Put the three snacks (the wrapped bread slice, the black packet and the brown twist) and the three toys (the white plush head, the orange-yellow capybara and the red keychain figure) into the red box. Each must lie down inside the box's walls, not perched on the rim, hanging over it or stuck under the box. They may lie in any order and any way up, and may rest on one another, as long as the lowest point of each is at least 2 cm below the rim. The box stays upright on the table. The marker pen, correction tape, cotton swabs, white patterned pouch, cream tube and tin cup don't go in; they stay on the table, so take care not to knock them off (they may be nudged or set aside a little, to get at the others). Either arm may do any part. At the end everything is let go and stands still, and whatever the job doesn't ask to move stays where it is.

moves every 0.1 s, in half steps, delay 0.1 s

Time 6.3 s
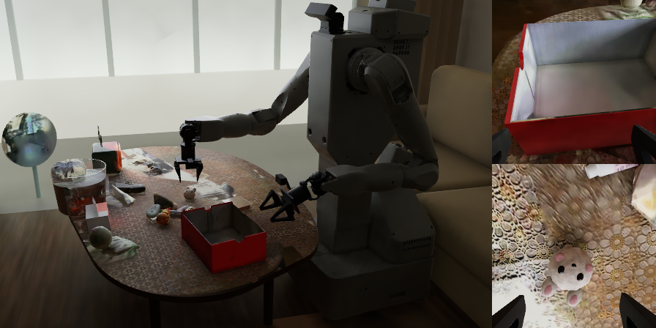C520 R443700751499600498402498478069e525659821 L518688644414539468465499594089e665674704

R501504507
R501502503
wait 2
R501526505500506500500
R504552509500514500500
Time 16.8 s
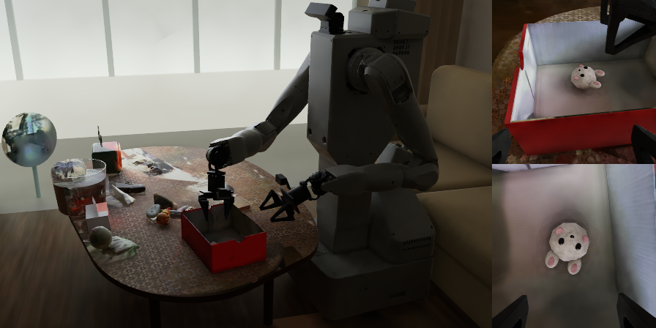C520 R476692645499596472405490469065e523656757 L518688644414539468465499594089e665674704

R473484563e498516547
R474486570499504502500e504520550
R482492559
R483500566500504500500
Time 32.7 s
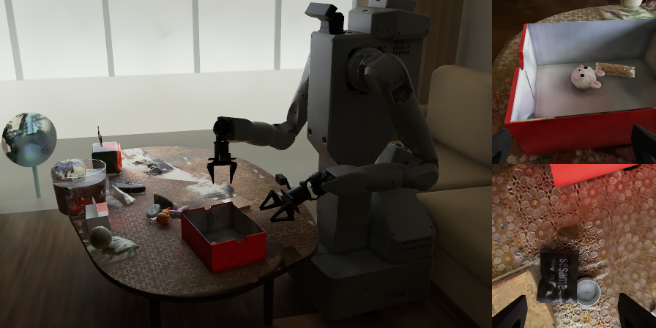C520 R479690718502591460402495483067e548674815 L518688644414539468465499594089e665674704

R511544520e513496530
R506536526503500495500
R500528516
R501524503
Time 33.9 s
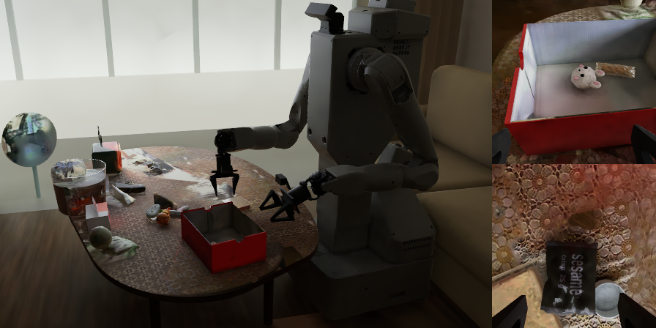C520 R482704720506591460401499483067e552674819 L518688644414539468465499594089e665674704

hold
hold
R501524489501502498500
R505548480501506498500
R508558474498506499500
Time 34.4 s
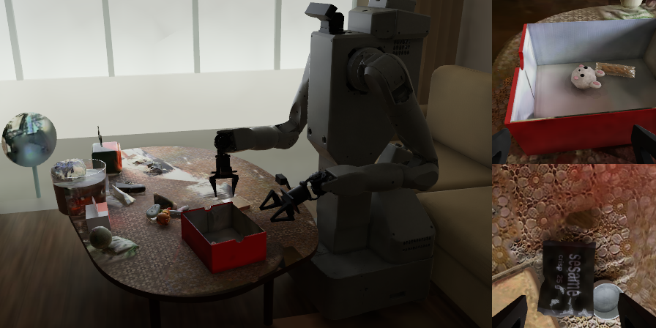C520 R481705720505591460401498484067e552674819 L518688644414539468465499594089e665674704

R516558472
R513550477
R509538480
R503526486
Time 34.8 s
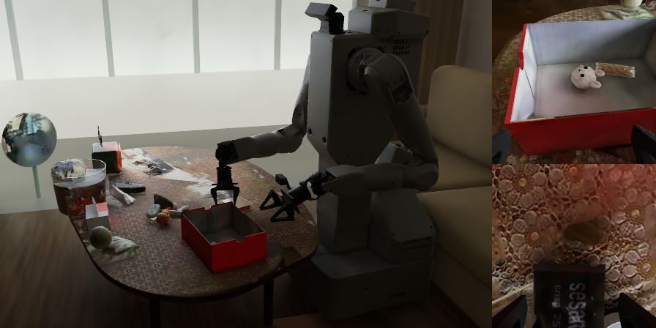C520 R482716715505591459401499487067e556677814 L518688644414539468465499594089e665674704

R504520489e515510474
R501510494501500498495e514508480
R506504494501500498495
R504500498500500500490
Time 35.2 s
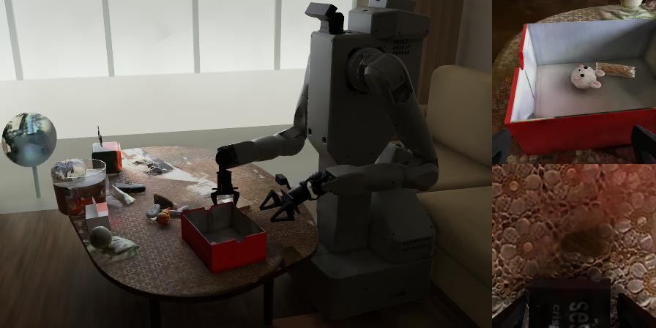C520 R482720714504591459401499487065e558679810 L518688644414539468465499594089e665674704

R499500502500500500490
R500500500500500500490
R500500500500500500490
R501498498500500500490
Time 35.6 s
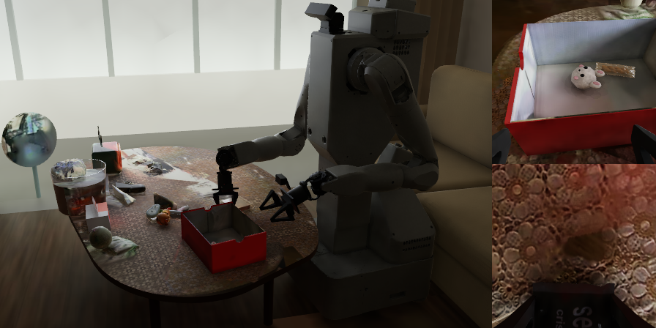C520 R483720713505591459401499487050e558679809 L518688644414539468465499594089e665674704

R500500500500500500490
R500500500500500500495
R500500500500500500495
R500486500500500500495
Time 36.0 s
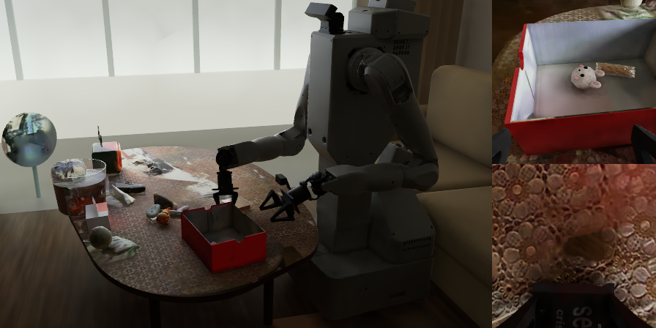C520 R483720713505591459401499487049e558679810 L518688644414539468465499594089e665674704

R500472500500500500505
R500450500
R497438501
R493456501
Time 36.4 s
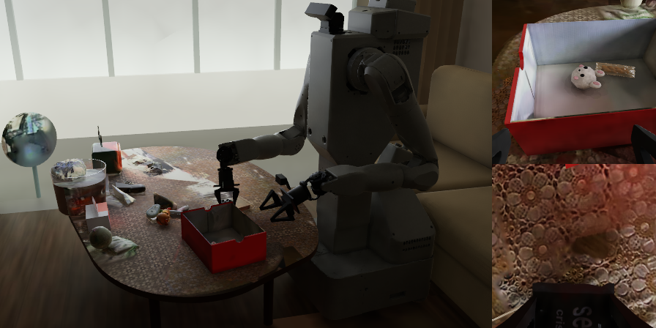C520 R484714713506591459401501487049e558678811 L518688644414539468465499594089e665674704

R491480500
hold
hold
hold
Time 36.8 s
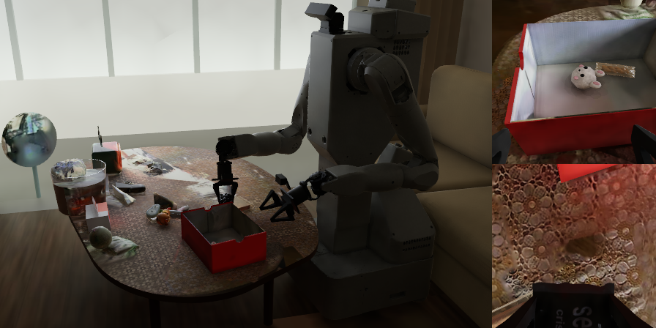C520 R483709713505591458401499486049e555677811 L518688644414539468465499594089e665674704

R499466495
R498430487
R495412465
R482410446
R484432436
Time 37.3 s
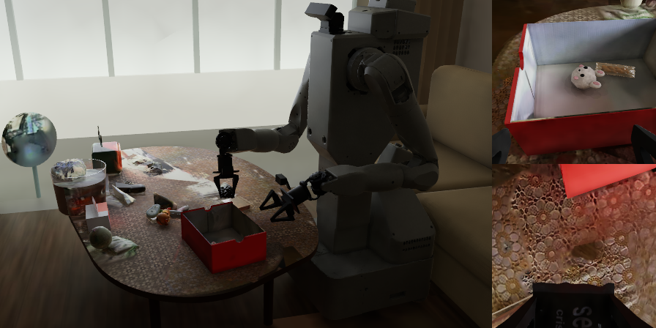C520 R483699710506591460401501487049e550676810 L518688644414539468465499594089e665674704

R490450428
R493466439
R492480438
R491484431
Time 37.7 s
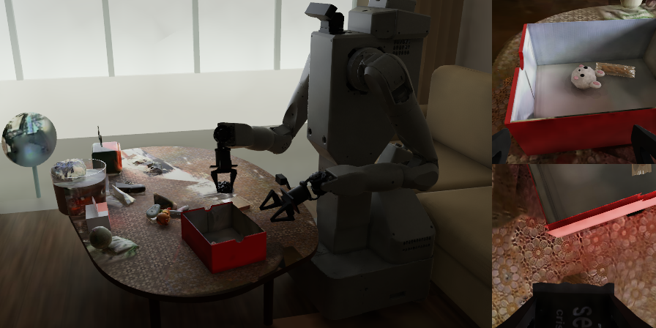C520 R482690698505591459401499486049e542674801 L518688644414539468465499594089e665674704

R492486438
R496484431
R490490428499498502500
R492494438
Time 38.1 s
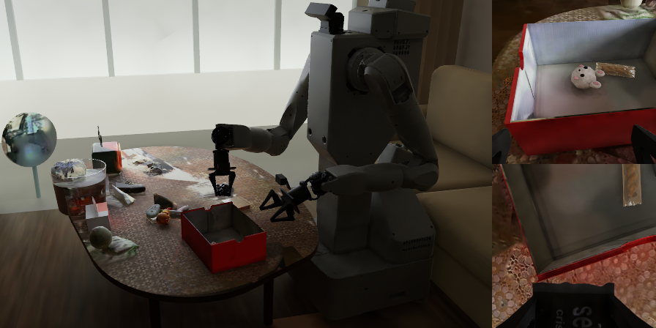C520 R481689688505591459401500486049e539673793 L518688644414539468465499594089e665674704

R495490433500494500500
R493494427500492500500
R488494436499494502500
R493494432497492501500
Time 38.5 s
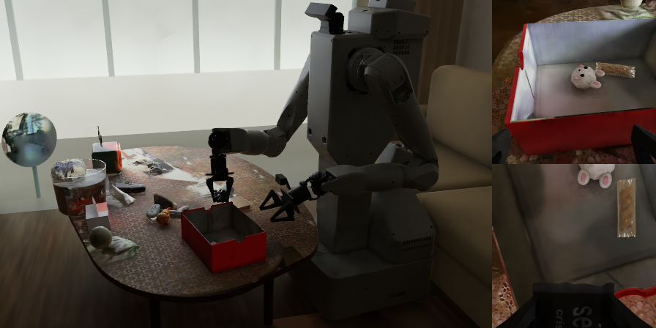C520 R479689674507592460401500483049e535671780 L518688644414539468465499594089e665674704

R495502428500490500500
R493502439500494500500
R497514441497488501500
R498534443497484501500
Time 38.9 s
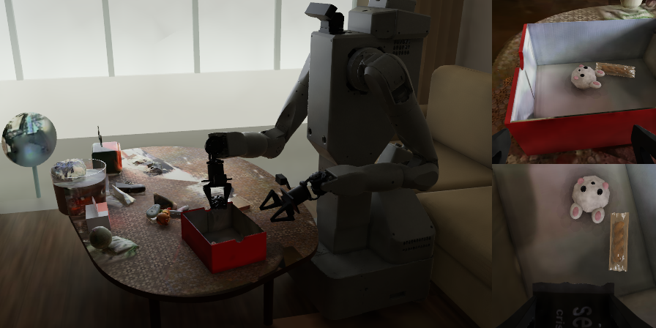C520 R478691663508592461402500480049e533668771 L518688644414539468465499594089e665674704

R499536458501488498500
R505542471501482498500
R505556480498474499500
R498544487498482499500
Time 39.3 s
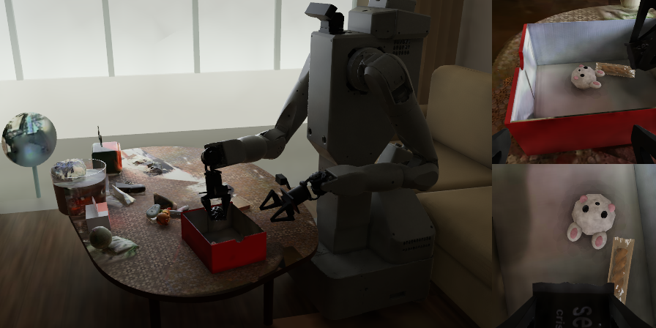C520 R478698656512592462405500469049e533666763 L518688644414539468465499594089e665674704

R501544494501486498500
R501542494498486499500
R500540496498488499500e487492502
R504526498498494499500e485494505
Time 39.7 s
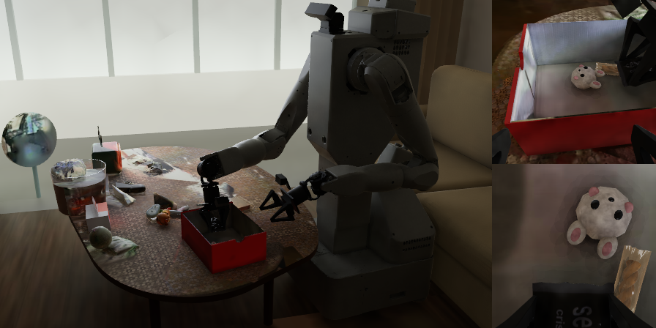C520 R478709654517591463410500457049e533665761 L518688644414539468465499594089e665674704

R498518499
R491516500
R496518500
R501516498
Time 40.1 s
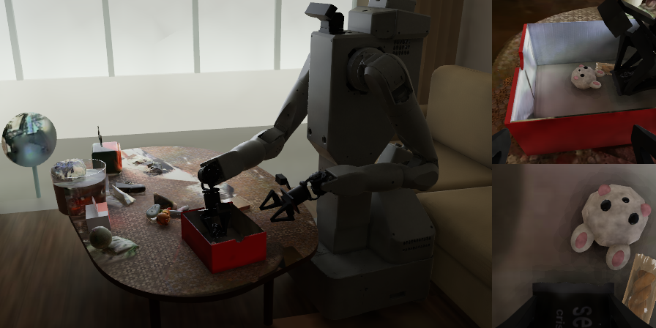C520 R478714654517591464411499455049e532665761 L518688644414539468465499594089e665674704

R499514497
R499514497
R502512497e492496502
R503508495e490496506
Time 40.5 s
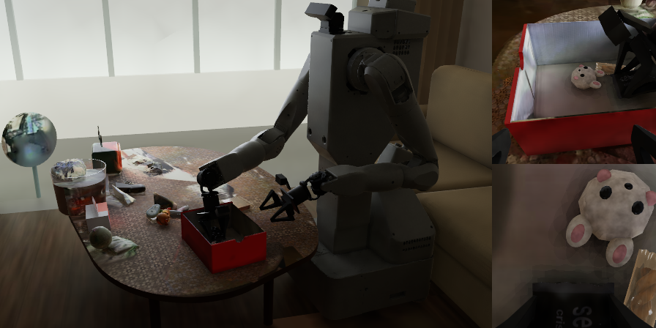C520 R477717654517591463410499455049e532665761 L518688644414539468465499594089e665674704

R503506499500498500518
R495500501500500500518
R493498501500500500512
R495496497
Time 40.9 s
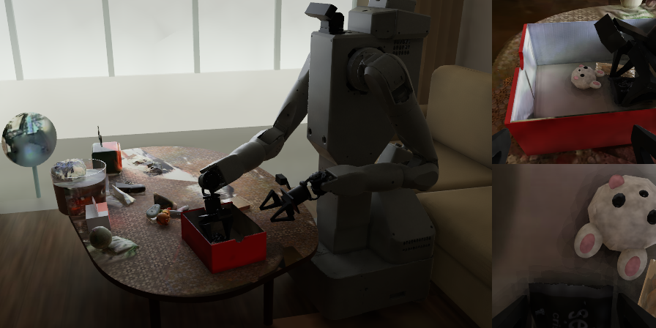C520 R479719654518591464411500455065e532665761 L518688644414539468465499594089e665674704

R497496498
R499496497
hold
hold
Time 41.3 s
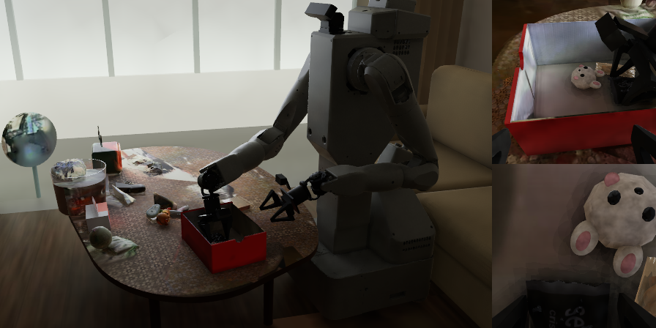C520 R478719654518591464411500455066e531664761 L518688644414539468465499594089e665674704

hold
R500476500
R500454500
R497428505501500503500
R494414510502500504500
R499414534504500505500
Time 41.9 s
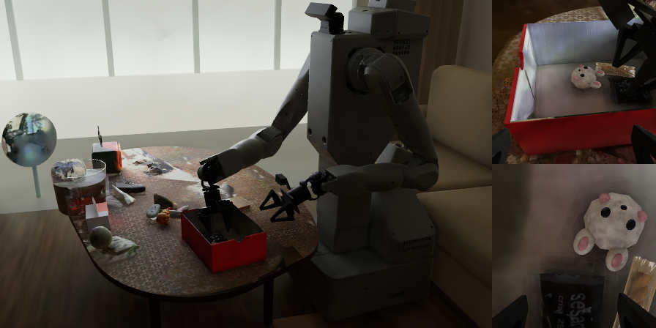C520 R479709654519591463411500454066e529664764 L518688644414539468465499594089e665674704

R503420552506500506500
R504444569508500507500e465492577
R504464574508500507500e467492582
R504478569507500504500
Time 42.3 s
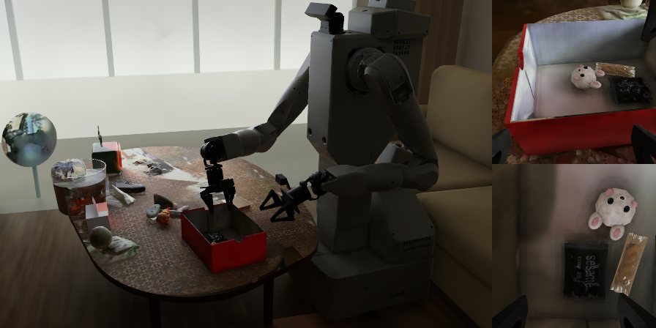C520 R481694663516593467412499453066e524662773 L518688644414539468465499594089e665674704

R503482568505500503500
R510486572507500504500
R511492566507500504500e483488571
R512498569507500504500e480484576
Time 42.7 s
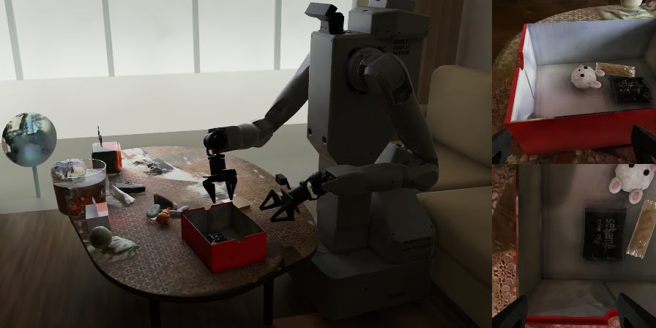C520 R482689675514594470412498453066e520661787 L518688644414539468465499594089e665674704

R509500577507500504500
R502494570506500506500
R507498568507500504521
R513504574508500502521e490478575
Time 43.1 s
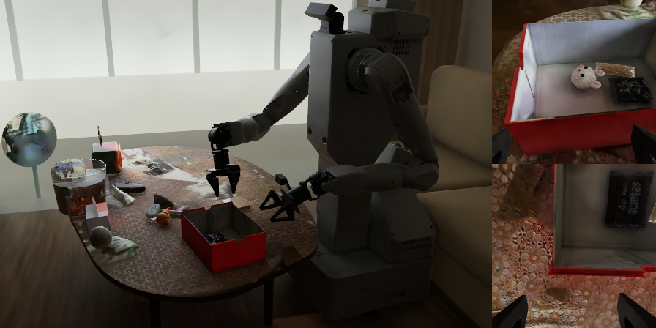C520 R484688689511596475412498452070e518659800 L518688644414539468465499594089e665674704

R515506566506500501511e489476572
R509504574507500504500
R500498576506500506500
R508498567507500504500
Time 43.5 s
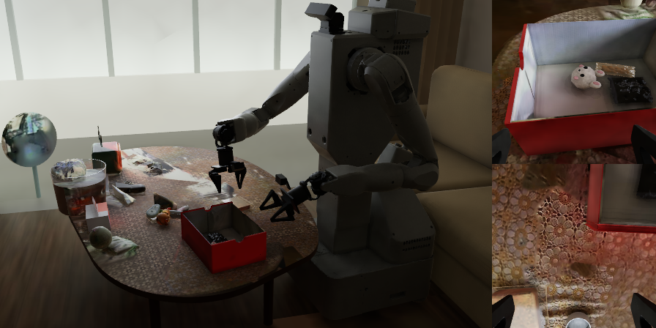C520 R487689701511597479413499450086e517655813 L518688644414539468465499594089e665674704

R512508569507500504500e499472566
R513508574507500504500e500468573
R513506570508500502500
R504508569507500504500
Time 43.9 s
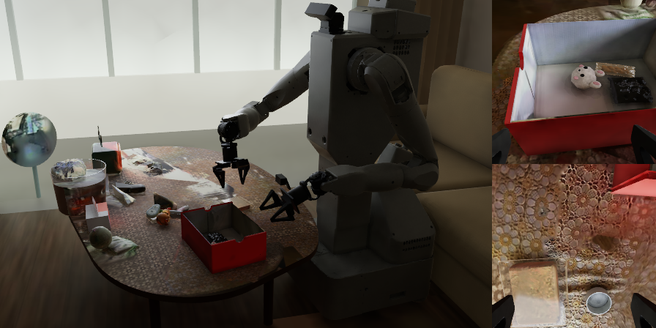C520 R490690714509598483414499449086e517651826 L518688644414539468465499594089e665674704

R511514570507500504500
R514516561506500501500
R512528555506500501500e510478547
R509534544505498503500e509482540
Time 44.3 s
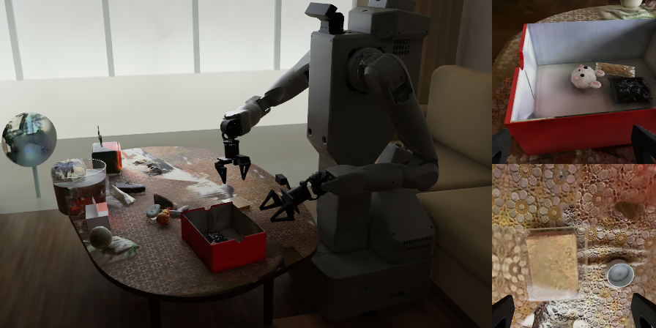C520 R491691726506599487414499450086e519647836 L518688644414539468465499594089e665674704

R512532539
R505522531503500502500
R503522518
R505524507
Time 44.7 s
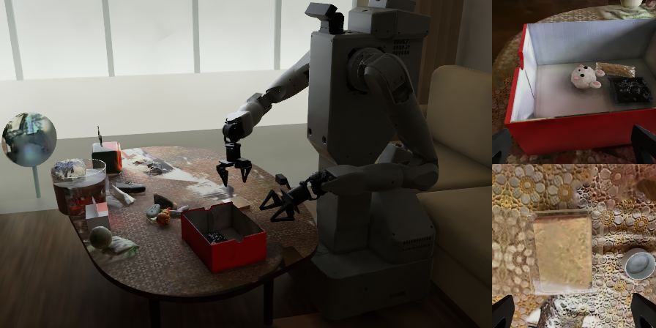C520 R492697732505599489414499449086e521645841 L518688644414539468465499594089e665674704

R503522502
R504522505
R505520503
R506520501
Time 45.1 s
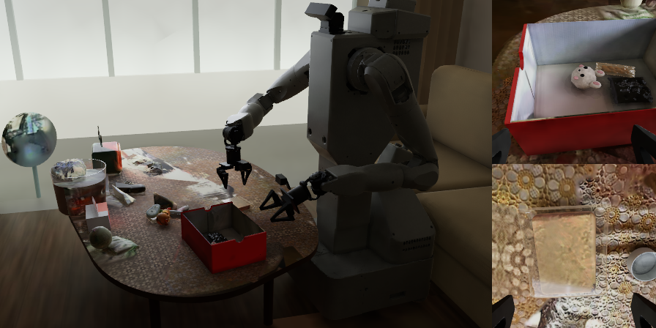C520 R492699733504599489414498449086e522646842 L518688644414539468465499594089e665674704

R504520500
R504516500
R504510500
R504506500
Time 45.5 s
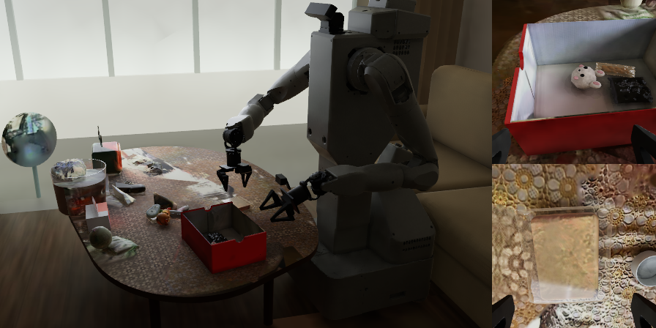C520 R492702733505599489414499449086e523647842 L518688644414539468465499594089e665674704

R503504499
R502504501
R502504501
hold
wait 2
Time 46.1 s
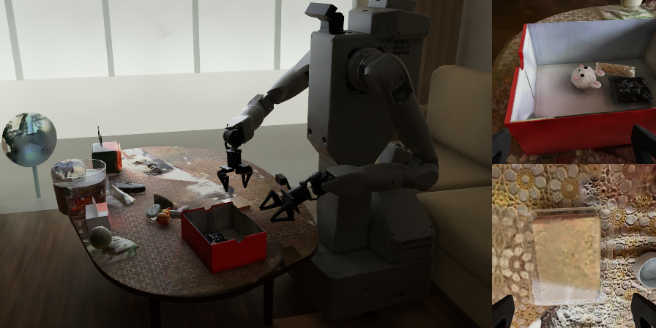C520 R492703733505599490414499449086e524647842 L518688644414539468465499594089e665674704

hold
R503526502502494501500
R506552506502490501500
R511564504501492498500
R511560501
R506548497
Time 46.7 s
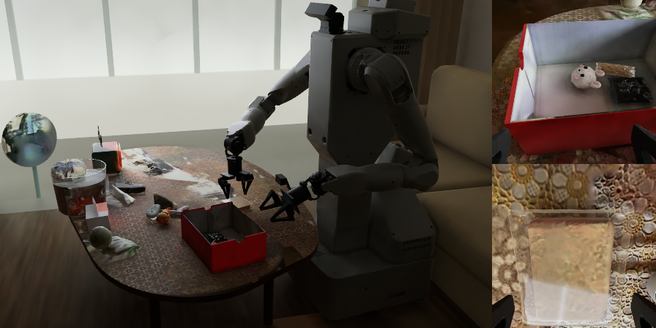C520 R493711734504599490417498445086e525649841 L518688644414539468465499594089e665674704

R503540495
R505530496
R504522498e515518490
R503510499501500498495e513514494
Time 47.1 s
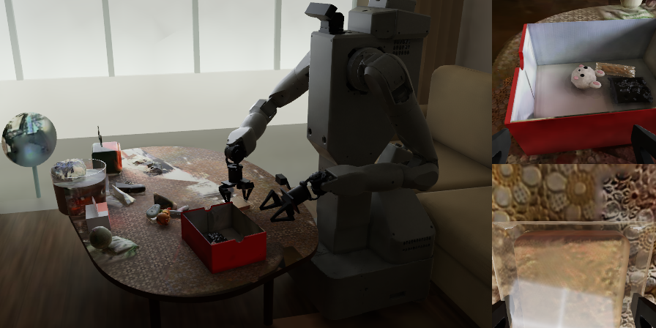C520 R493719733505599490417499445086e528652839 L518688644414539468465499594089e665674704

R503504499501500498495
R500498500500500500490
R498498499500500500490
R498498499500500500490
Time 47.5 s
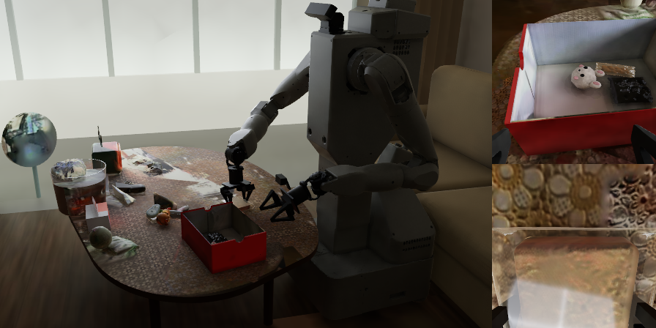C520 R494721733505599491417499444074e529654839 L518688644414539468465499594089e665674704

R497496498500500500490
R498498499500500500490
R498498499500500500490
R500500500500500500490
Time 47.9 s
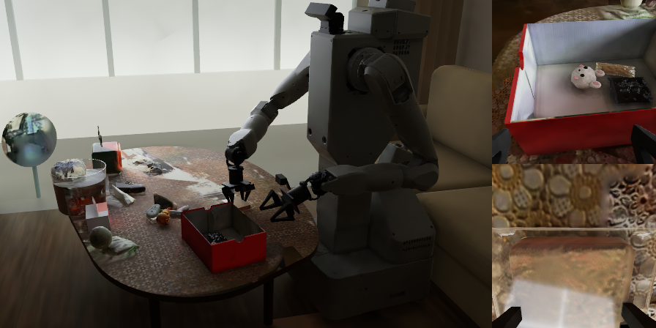C520 R494721733505599491417499444060e529654839 L518688644414539468465499594089e665674704

R500500500500500500490
R500500500500500500495
R500500500500500500495
R500486500500500500495
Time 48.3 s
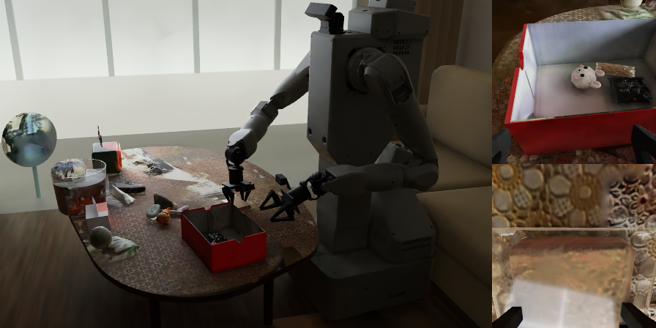C520 R494721733505599491417499444059e529654839 L518688644414539468465499594089e665674704

R500472500500500500505
R497450501
R493434501
R490452501
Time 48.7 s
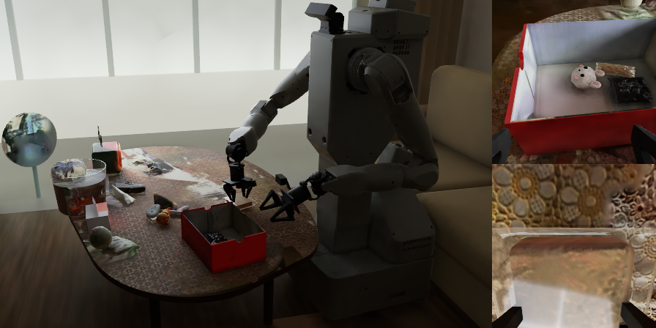C520 R496717733507599491417501444059e529653839 L518688644414539468465499594089e665674704

R490480501
hold
hold
hold
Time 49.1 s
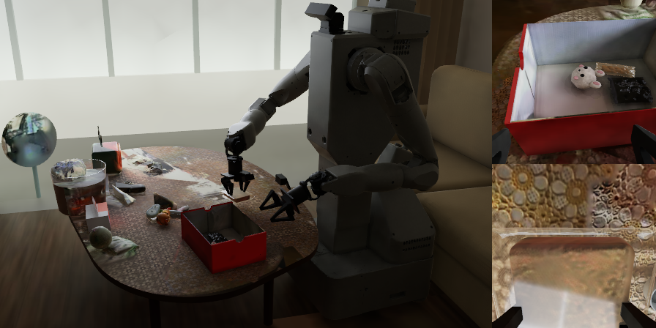C520 R493710733504599490417498444059e526651840 L518688644414539468465499594089e665674704

R502462501
R502424501
R496402491499502502500
R481396480497504505500
R478414453
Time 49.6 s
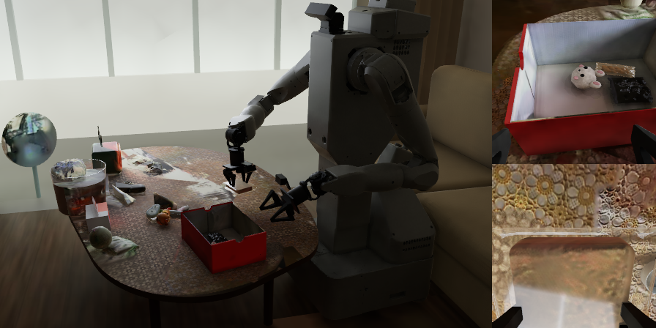C520 R495698733506599492416501445059e523647840 L518688644414539468465499594089e665674704

R480434434499502502500
R477460415e442488428
R480480415497502501500e448488426
R480486434
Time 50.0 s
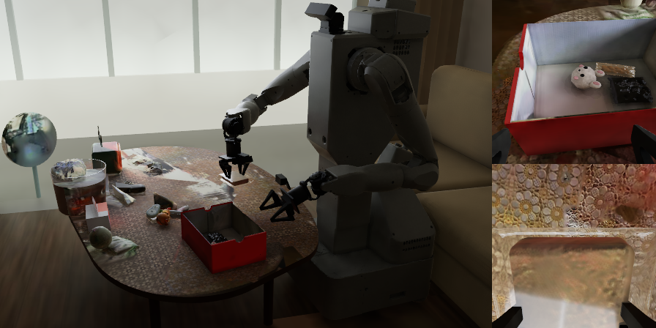C520 R492688721506599492416500446060e514645831 L518688644414539468465499594089e665674704

R473486434
R479492428499502502500
R485496434
R490496432e469488441
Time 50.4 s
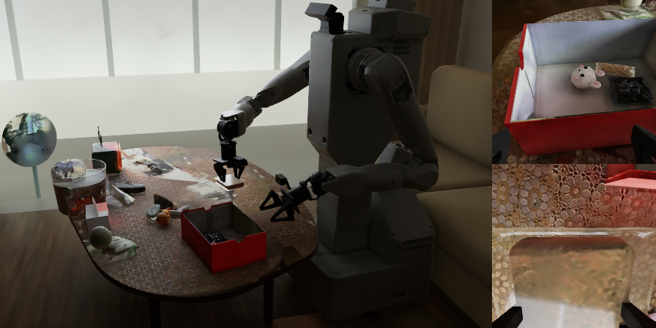C520 R487687709505599491415499448060e508644819 L518688644414539468465499594089e665674704

R485496429498502499500e467482437
R476490438
R473486434498504503500
R483492426
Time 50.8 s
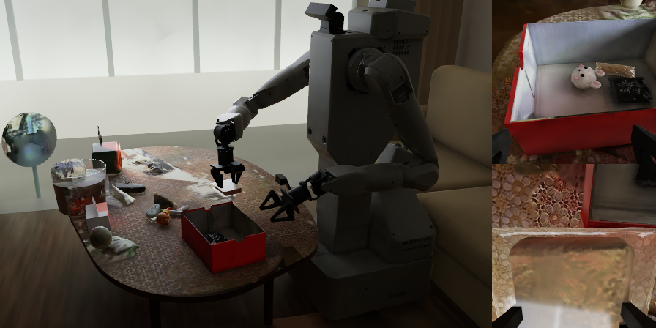C520 R485687697505599491414500449060e504643807 L518688644414539468465499594089e665674704

R488494433
R488494433500502500500e483484437
R485494429e483482433
R478492437
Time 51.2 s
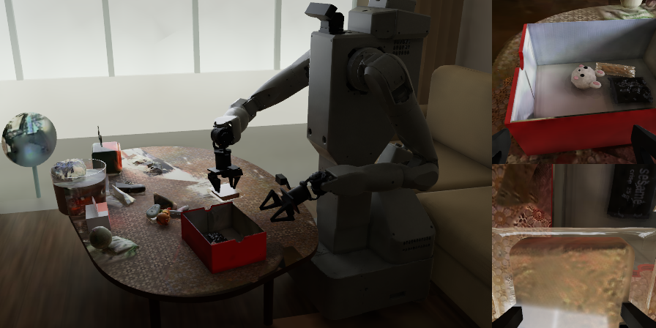C520 R483688685506599492413501450060e501642795 L518688644414539468465499594089e665674704

R482488430496502502500
R486492428
R487496435
R487502435500502500500e497486436
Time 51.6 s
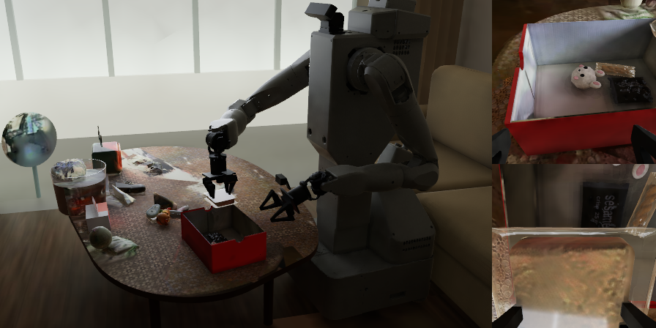C520 R479688672505599491412500452060e500641782 L518688644414539468465499594089e665674704

R484512431e503488430
R483512444
R498532460497500501500
R501556473
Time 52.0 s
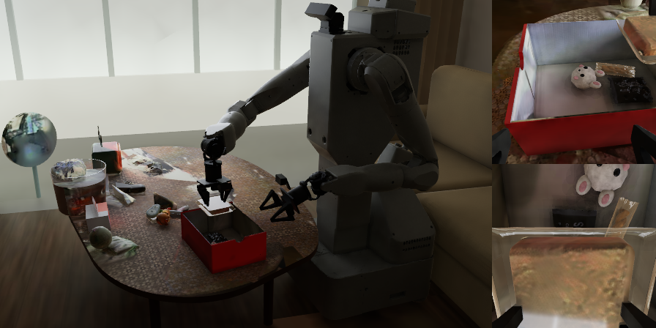C520 R475690661504600491412499453060e501640771 L518688644414539468465499594089e665674704

R502554488
R507558499
R505550499501500498500
R503548499
